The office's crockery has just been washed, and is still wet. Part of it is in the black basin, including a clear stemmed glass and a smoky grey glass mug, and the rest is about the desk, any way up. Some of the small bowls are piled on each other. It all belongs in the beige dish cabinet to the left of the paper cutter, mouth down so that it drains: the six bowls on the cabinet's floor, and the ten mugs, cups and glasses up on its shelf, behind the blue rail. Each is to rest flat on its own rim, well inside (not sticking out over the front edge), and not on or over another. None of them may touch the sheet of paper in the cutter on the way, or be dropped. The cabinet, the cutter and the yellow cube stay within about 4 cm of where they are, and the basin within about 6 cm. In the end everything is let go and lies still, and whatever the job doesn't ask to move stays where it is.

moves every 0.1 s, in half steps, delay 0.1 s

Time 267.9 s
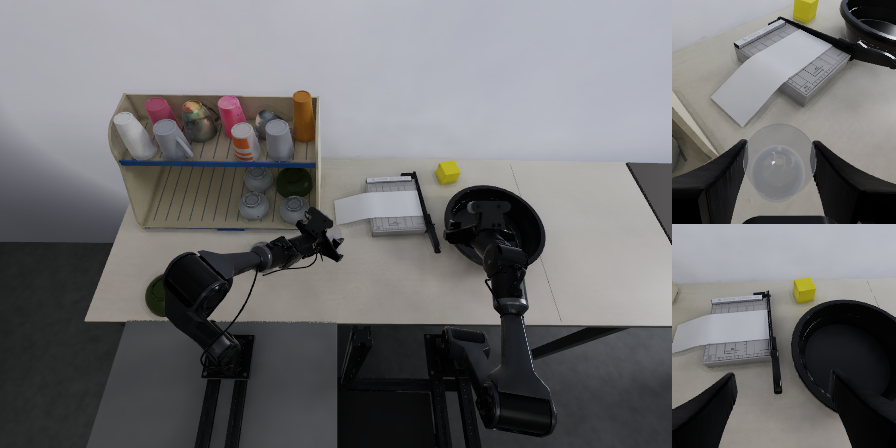C559 R588685364501565576600499499080 L503719377553562558573501432053

L434446536499476504490
L432446534498476503490
L430446530498476503490
L430446528498476503490
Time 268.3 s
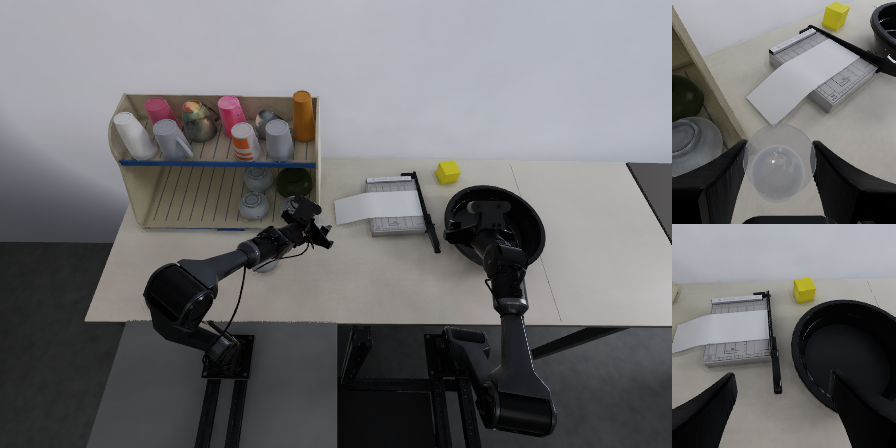C559 R588685364501565576600499499080 L493711382544564564581503442053

L429446522499478502490
L430446520499478502490
L429448519498478503490
L428448517498478503490
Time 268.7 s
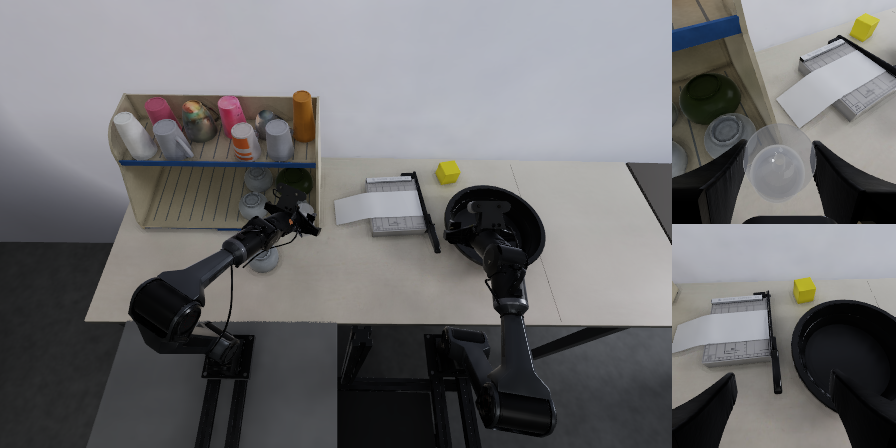C559 R588685364501565576600499499080 L482702385534565568588504452053

L427446515498476503490
L428446517497476500490
L429446519497478500490
L429446522499478502490
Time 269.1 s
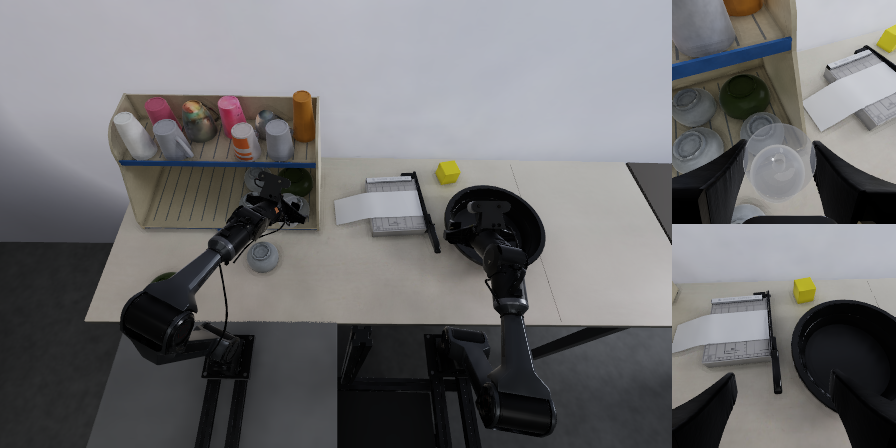C559 R588685364501565576600499499080 L470693388524566571593505464053

L431450526498480503490
L433454530496480502490
L432454532497480500490
L433458533497480500490
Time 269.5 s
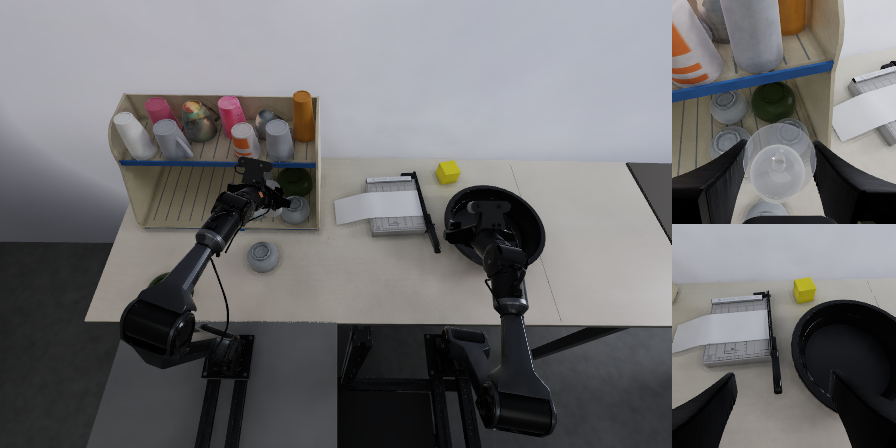C559 R588685364501565576600499499080 L459684392515566573597505475053

L432460532497480500490
L432462532496480499490
L430460530496480499490
L431462529496482499490
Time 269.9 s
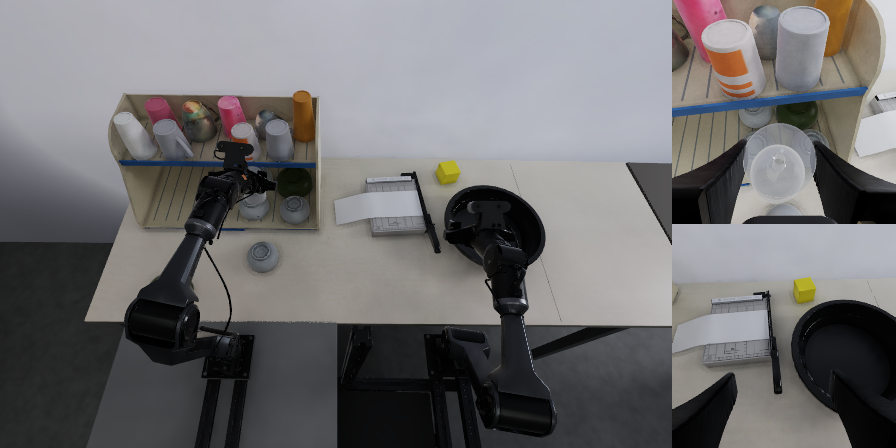C559 R588685364501565576600499499080 L448675397506566574599505487053

L432464532497482500490
L433466537498484499490
L434474548500484497490
L437480555500486497490
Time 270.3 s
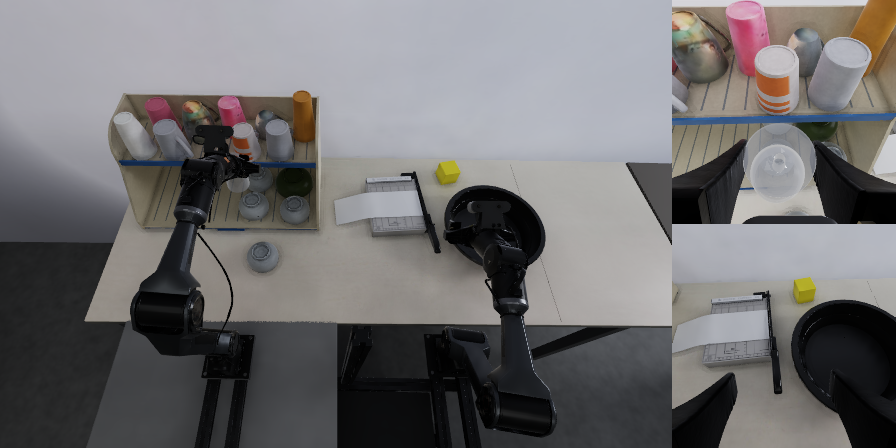C559 R588685364501565576600499499080 L438669401499567575600505496053

L442490564500488497490
L446496570501488498490
L448504574502490497490
L450508575502490497490
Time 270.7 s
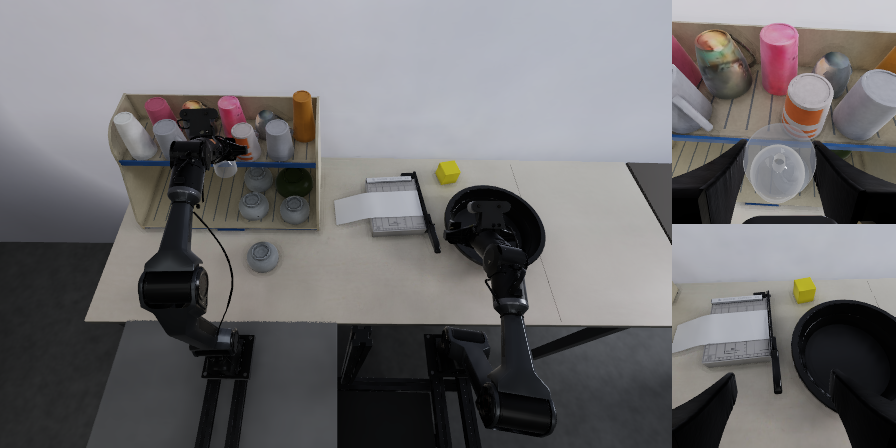C559 R588685364501565576600499499080 L427665412493566575600504505053

L451512573505490496490
L455514571505492496490
L458514566505492496490
L462512561507494498490
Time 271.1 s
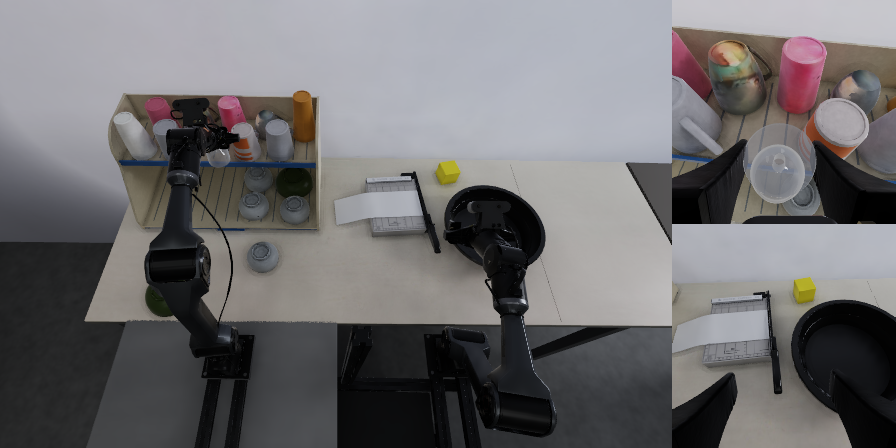C559 R588685364501565576600499499080 L420668423490565575599502511053

L466512552507494498490
L470510547507496498490
L478506533506496499490
L481506529506498499490
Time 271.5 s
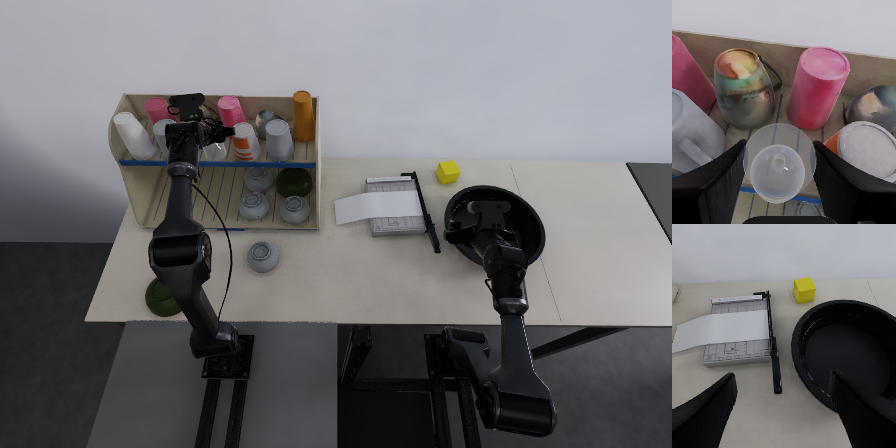C559 R588685364501565576600499499080 L415671430488564576599502514053

L484506525506498499490
L482504524506498499490
L486508519
L489512514
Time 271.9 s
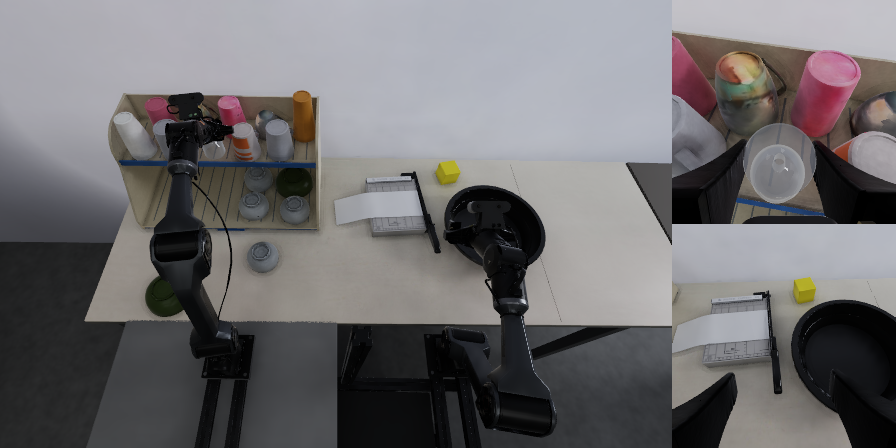C559 R588685364501565576600499499080 L414672433488564576599501515053

L492514514
L492518511
L494522508
L494524505
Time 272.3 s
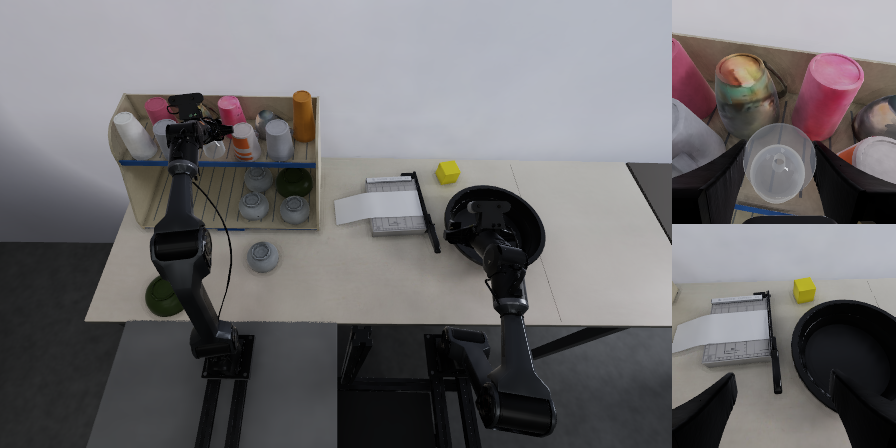C559 R588685364501565576600499499080 L413673434488562577599501515053

L494518505
L494512505
L494504505
L494504505
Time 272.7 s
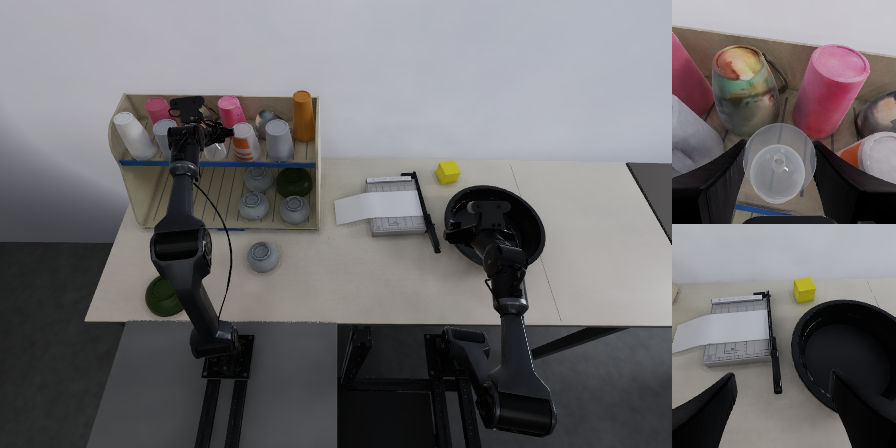C559 R588685364501565576600499499080 L413675434488563577599501515053

L494504505
L494504505
L495504504
L498506503
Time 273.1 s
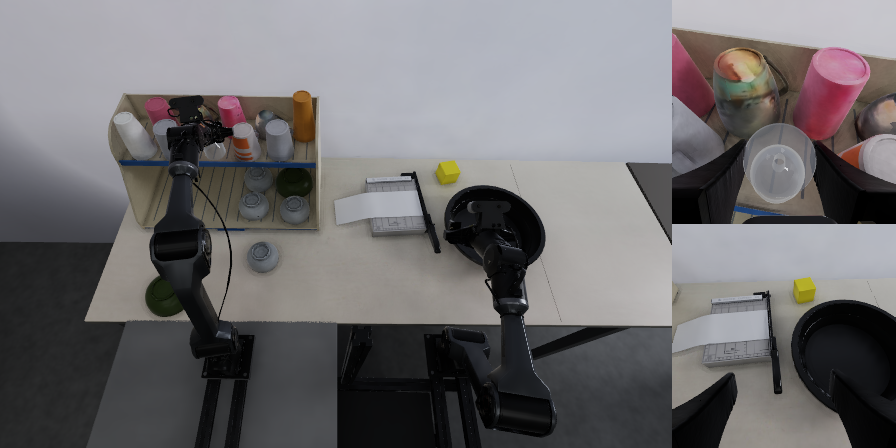C559 R588685364501565576600499499080 L413675434488562577599501515053

L499506502
L499504502
hold
hold
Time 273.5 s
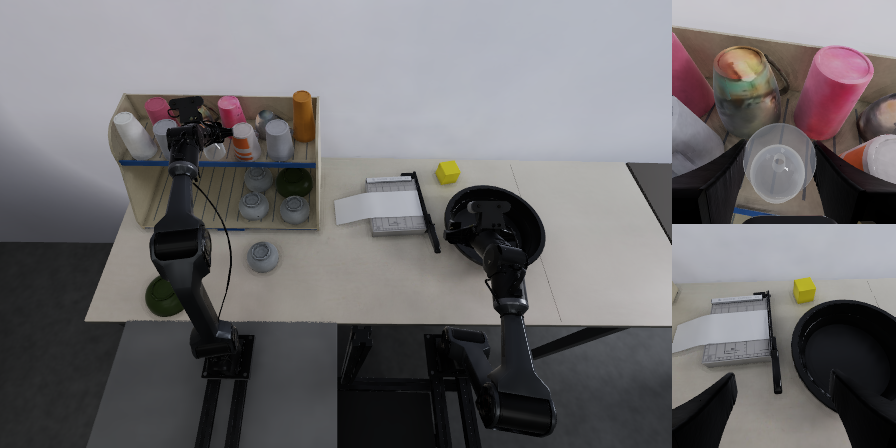C559 R588685364501565576600499499080 L413676435488562577599500515053

hold
hold
L500500500498500499522
L500500500498500499522
L500498500500500500518
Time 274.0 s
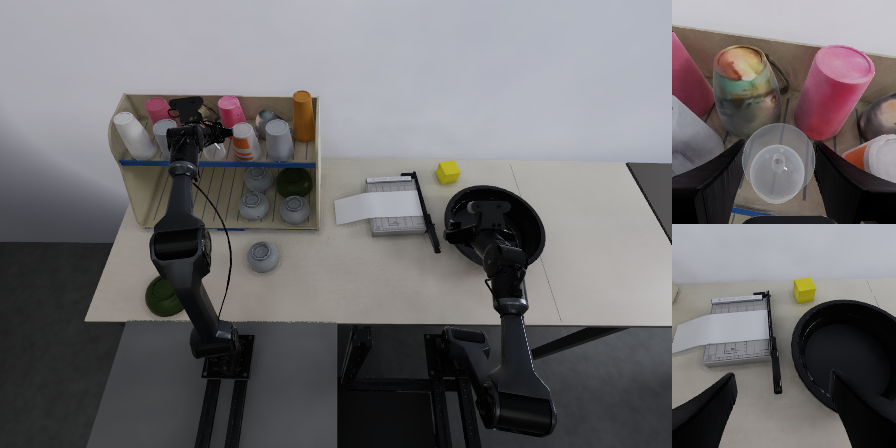C559 R588685364501565576600499499080 L413675435488562577599500515063

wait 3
L501504498
L502490484
L504476468
L508472449
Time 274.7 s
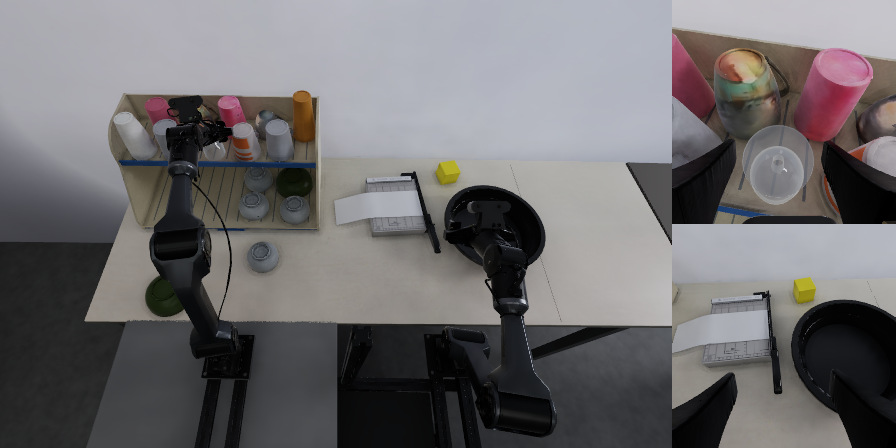C559 R588685364501565576600499499080 L413675434488562578599500515073

L512472434
L519490427499502502500
L526508425498504503500
L532528429499506504507
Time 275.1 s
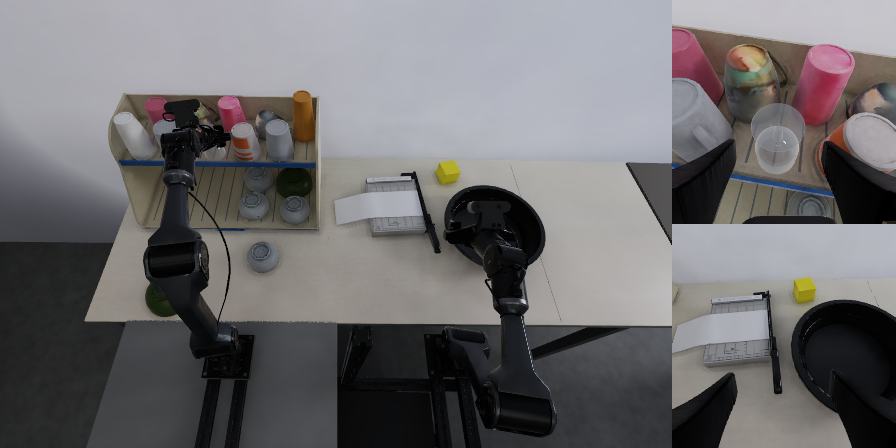C559 R588685364501565576600499499080 L414671424488562577599500515073

L536538437502508504507
L540546445502510504500
L540548450505510504500
L538550451505510504500
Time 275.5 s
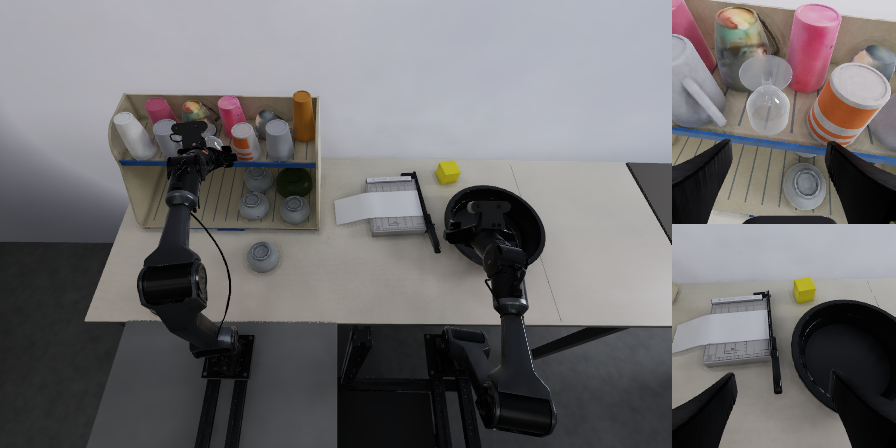C559 R588685364501565576600499499080 L419677414490563577599501512080

L538552451505508504500
L539552454505510504500
L539554454506510502500
L537554453507510500500
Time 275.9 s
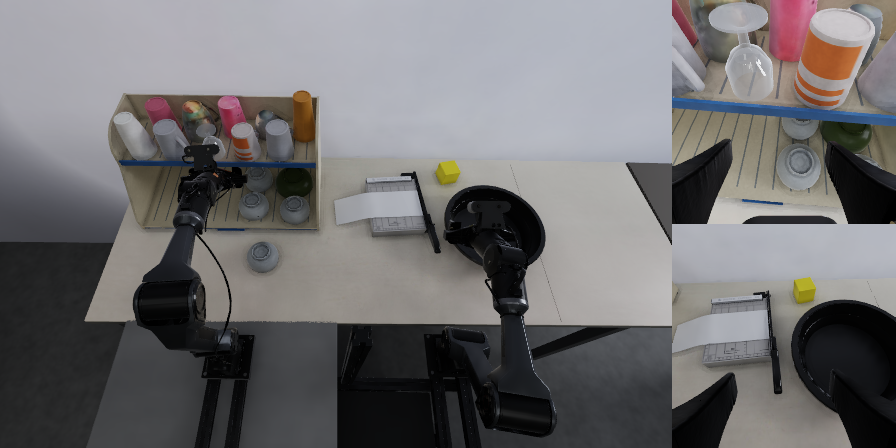C559 R588685364501565576600499499080 L426687405493562578600502507080

L537554453507510500500
L537554453507510500500
L539554454507510500500
L538556451506512499500
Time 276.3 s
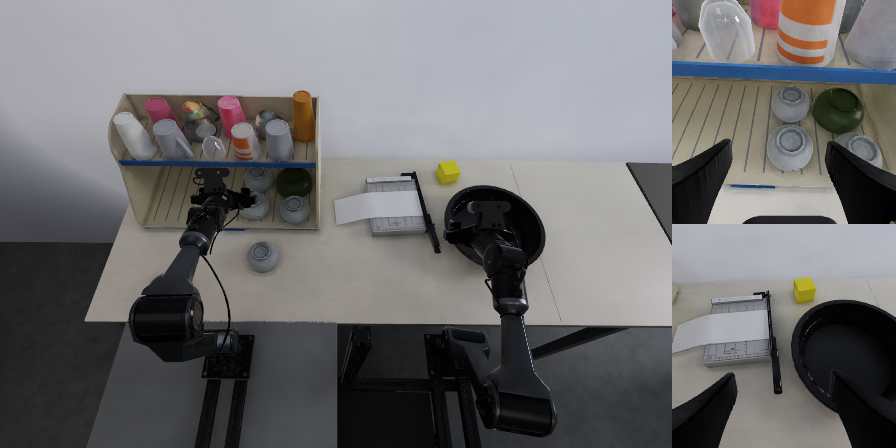C559 R588685364501565576600499499080 L431697397497560580600503502080

L538556451506512499500
L537556450506512499500
L536554452506512499500
L535554449506514499500
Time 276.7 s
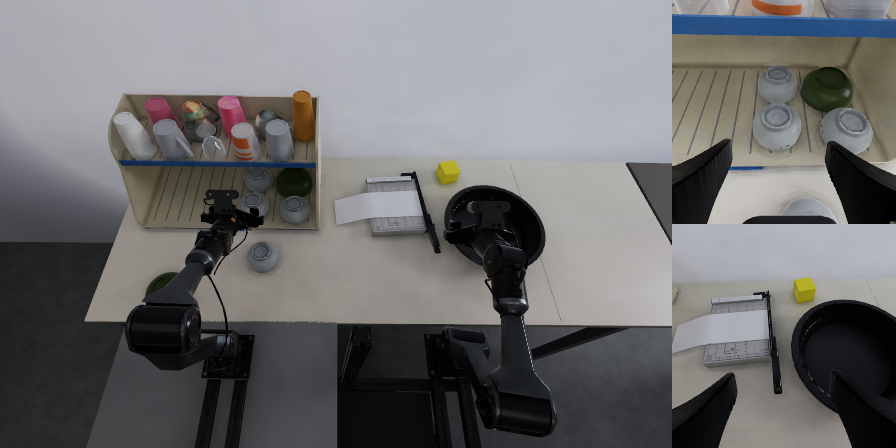C559 R588685364501565576600499499080 L436707388502559581600502496080

L536554447507514498500
L535550449505514496500
L530542455504512498500
L526534462502510497500
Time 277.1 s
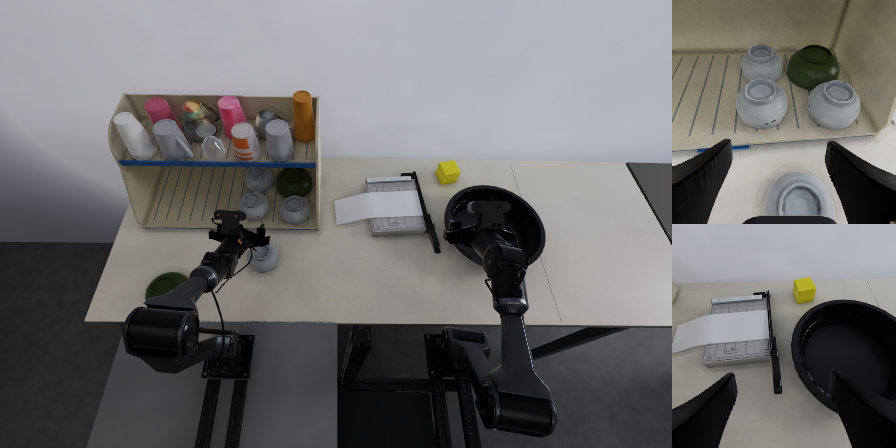C559 R588685364501565576600499499080 L441717380508558581599502489080

L518520476504508498500
L515518479501506498500
L515518479501506498500
L515520476500506497500
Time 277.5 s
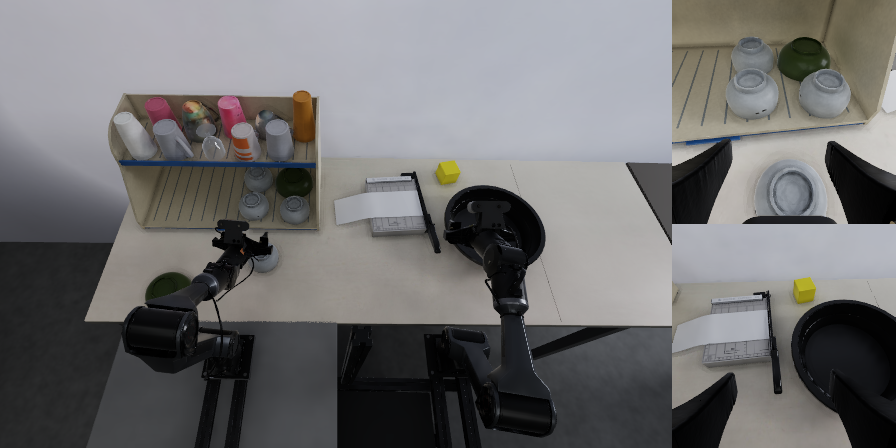C559 R588685364501565576600499499080 L444720376511557582599502486080

L514520478
L511520481
L511518481498504499500
L509520482
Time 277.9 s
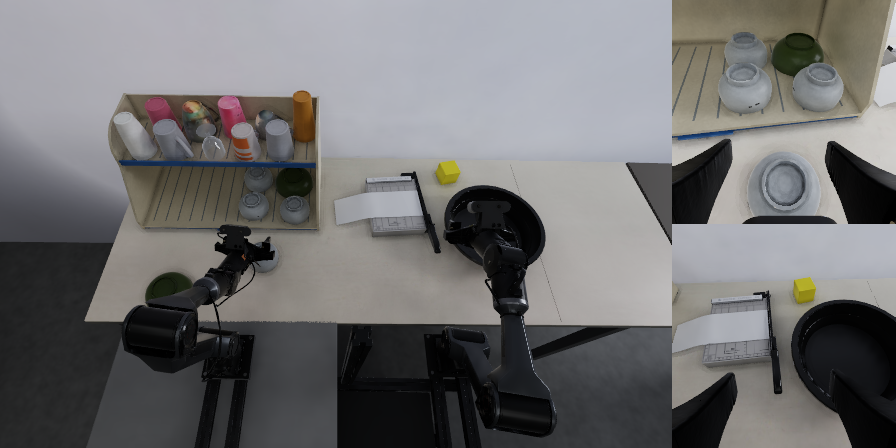C559 R588685364501565576600499499080 L445722374513556582599501484080

L509520482497506500500
L508516486
L506512489
L503510492
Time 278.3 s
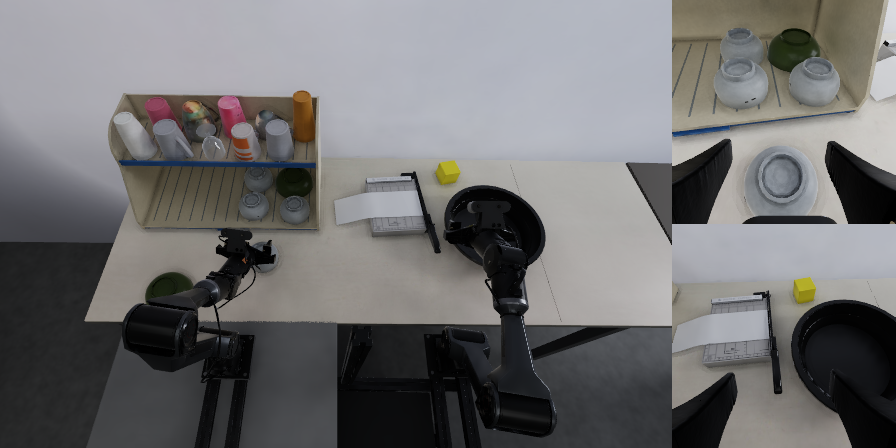C559 R588685364501565576600499499080 L446723372514556582598501482080

L503510492
L503510492
L503510492
L502508494
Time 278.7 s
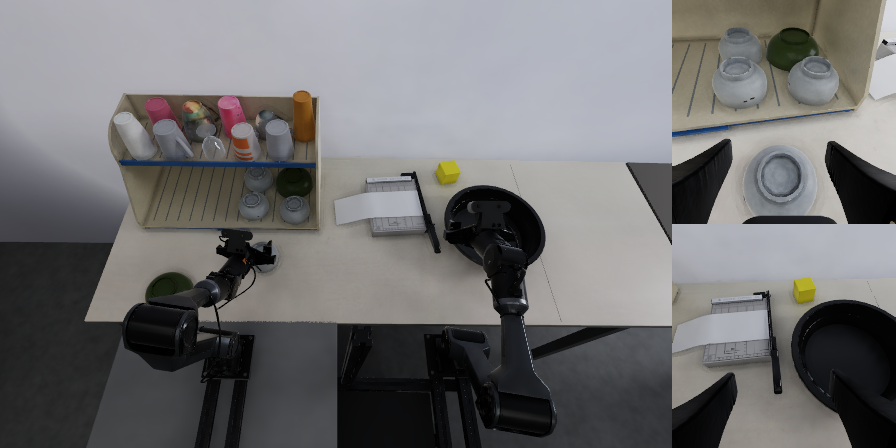C559 R588685364501565576600499499080 L446724372515556581598501482080

L501506496
hold
hold
hold
